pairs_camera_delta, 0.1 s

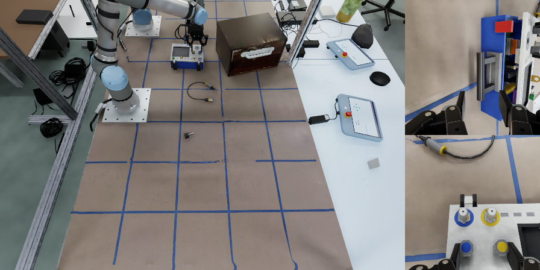R -37 -536 1345, -3 79 61, -100 -6 3, 56. L -87 -692 1428, -4 96 27, -5 27 -96, 43. Camera 1006, 0 -49 -87

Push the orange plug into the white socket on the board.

R: position x=+0 y=+1 z=+5 rotation rx=-3.5 ry=-0.5 rz=+0.3 grip=-40 | L: position x=+0 y=+0 z=+0 grip=-1
